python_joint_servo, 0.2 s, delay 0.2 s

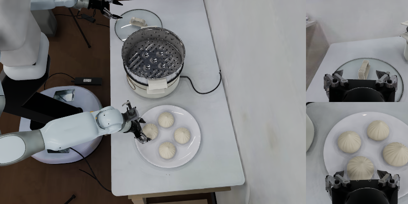R joints -34 27 -23 90 75 -38 11, 520 -363 37, 50 12 -86, 23 -97 0, 90. L joints 94 -79 -47 -111 -7 13 15, 430 338 113, 91 -2 -41, -7 -99 -11, 90. Camera 511 -785 1190, 4 45 -89, 100 -9 0
right.servo_j([-0.595, 0.474, -0.395, 1.562, 1.301, -0.656, 0.197])
right.gripper.move(0.090)
left.servo_j([1.648, -1.374, -0.823, -1.945, -0.117, 0.231, 0.254])
left.gripper.move(0.090)

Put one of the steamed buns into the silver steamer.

right.servo_j([-0.530, 0.511, -0.478, 1.499, 1.301, -0.624, 0.187])
right.gripper.move(0.071)
